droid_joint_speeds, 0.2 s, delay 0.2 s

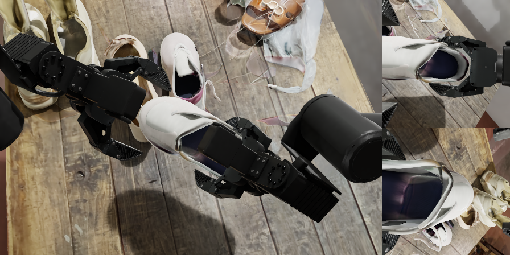R joints -79 -42 67 -126 -128 59 -70, 430 -11 205, 59 32 -74, 69 -67 26, 91. L joints 47 140 47 -90 56 -19 -64, 459 77 289, -13 -57 -81, -75 59 -30, 108. Camera 154 94 964, 39 -9 -92, -23 -97 0

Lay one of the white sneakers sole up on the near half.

[0.00, 0.00, 0.00, 0.00, -0.01, 0.00, 0.00, 0.55, 0.01, 0.00, 0.01, 0.00, 0.01, 0.00, 0.00, 0.00]
